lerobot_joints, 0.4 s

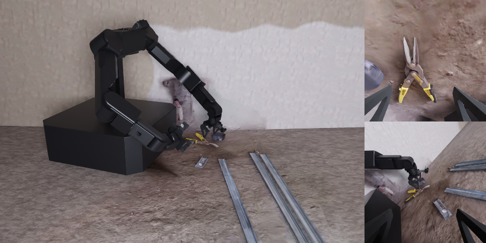R joints -34 44 72 -61 -69 56 -12, 400 -171 251, 30 95 -13, 78 -32 -54, 91. L joints 39 -28 -72 55 57 2 -73, 402 260 90, -22 11 -97, -45 -89 0, 90. Camera 904 -1604 878, -32 88 -34, 94 34 0
{"right_j1.pos": -34.0, "right_j2.pos": 44.1, "right_j3.pos": 72.1, "right_j4.pos": -60.6, "right_j5.pos": -68.6, "right_j6.pos": 56.0, "right_j7.pos": -12.0, "right_grip.pos": 91, "left_j1.pos": 39.0, "left_j2.pos": -27.9, "left_j3.pos": -71.5, "left_j4.pos": 54.8, "left_j5.pos": 57.2, "left_j6.pos": 1.7, "left_j7.pos": -73.5, "left_grip.pos": 90}

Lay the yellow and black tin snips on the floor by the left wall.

{"done": true}
